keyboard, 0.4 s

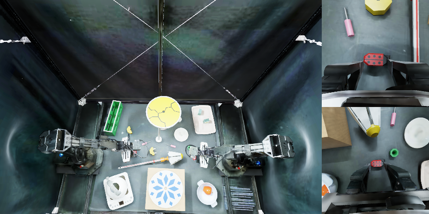R 237 1208 219, -41 91 5, 12 0 99, 40. L -169 1209 252, 41 91 3, 13 -2 -99, 40. Camera 1250, 1 90 43, 100 -1 0

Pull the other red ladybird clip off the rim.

R> d1 f10 w1 x40 L> f8 x40
